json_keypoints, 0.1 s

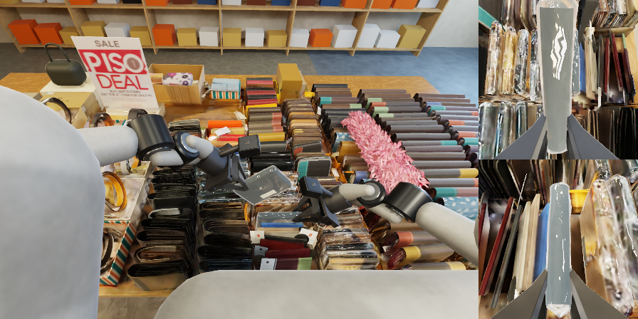R 377 -95 76, -2 74 -67, 100 3 -1, 17. L 402 44 177, 0 -65 -76, -100 -1 0, 15. Base. Camera 64 62 626, 68 -1 -73, 0 -100 1
{"right": {"points": [379.7, -184.2, 156.3, 358.2, -95.4, 76.3, 395.3, -94.4, 76.1]}, "left": {"points": [401.8, 122.2, 268.5, 384.7, 43.9, 177.4, 420.1, 44.2, 177.3]}, "base": [0.0, 0.0, 0.000]}

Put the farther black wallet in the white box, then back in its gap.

{"right": {"points": [379.6, -184.4, 156.1, 358.5, -95.7, 76.0, 394.8, -94.7, 75.8]}, "left": {"points": [401.5, 119.8, 264.3, 387.4, 41.3, 173.4, 416.3, 41.6, 173.3]}}
